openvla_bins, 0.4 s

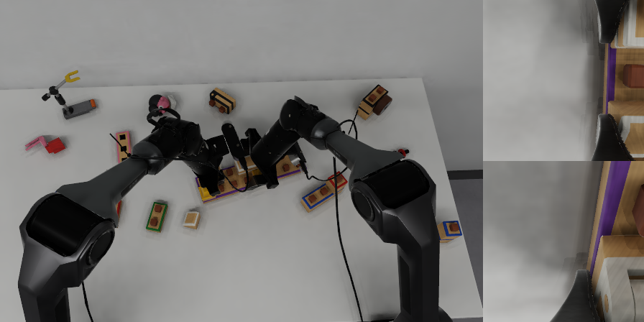R 11 29 908, -47 52 71, 33 85 -40, 63. L -57 28 888, 25 34 91, 32 85 -41, 36. Camera 853, 1 -43 -90

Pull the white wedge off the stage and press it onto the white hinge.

130 132 132 126 130 127 131 128 125 125 129 127 128 50
